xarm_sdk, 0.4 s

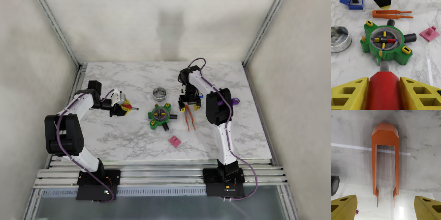R 351 -156 57, -30 -3 -95, 15 -99 -2, 60. L 312 168 149, 12 -87 -48, -99 -14 1, 30. Camera -171 -4 943, 51 -2 -86, -1 -100 1
right.set_servo_cartesian([350.6, -155.8, 57.1, -179.1, 17.3, 9.0])
right.set_gripper_position(547)
left.set_servo_cartesian([311.9, 167.8, 148.9, 178.5, -61.5, -80.6])
left.set_gripper_position(271)

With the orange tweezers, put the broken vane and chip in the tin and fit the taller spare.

right.set_servo_cartesian([346.0, -155.9, 29.9, -180.1, 21.1, 8.7])
right.set_gripper_position(553)
left.set_servo_cartesian([311.9, 167.8, 149.1, 178.5, -61.6, -80.6])
left.set_gripper_position(0)
